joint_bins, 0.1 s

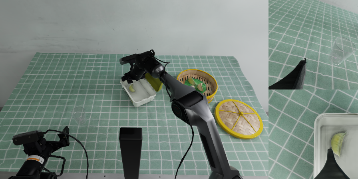R joints 32 137 -129 1 61 2, 491 11 96, 34 23 -91, 50 -86 -3, 43. L joints 1 0 -1 3 27 -18, 171 307 130, 92 3 -39, 12 -97 22, 100. Camera -128 -4 739, 65 1 -76, 1 -100 1

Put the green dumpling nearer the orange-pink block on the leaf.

128 128 127 128 128 128 110 128 128 128 128 128 128 255
